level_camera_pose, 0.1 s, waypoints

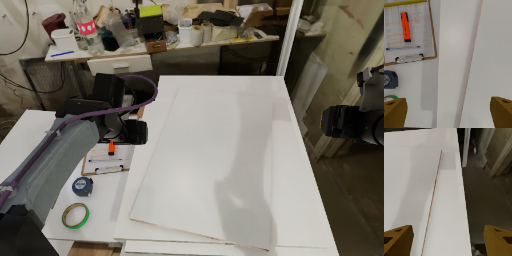R 327 386 352, 7 65 75, 99 1 -10, 60. L -186 525 428, 0 86 52, 100 1 -1, 71. Camera 712, 0 76 65, 100 1 0
R582596338507565575599501490060 L453631357500586552600501499071

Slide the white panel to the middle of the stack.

done
